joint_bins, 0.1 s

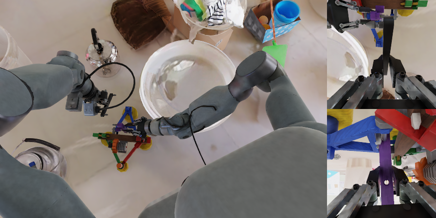R joints -5 66 -95 85 -116 -16 -22, 411 120 160, 45 74 -50, -86 51 -3, 20. L joints -56 -79 137 -86 37 -33 -14, 489 138 317, -4 -18 -98, 48 86 -18, 10. Camera 110 68 1198, 28 -14 -95, -44 -90 0

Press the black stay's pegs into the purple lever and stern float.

128 128 128 128 128 128 128 0 131 127 127 129 127 129 133 0
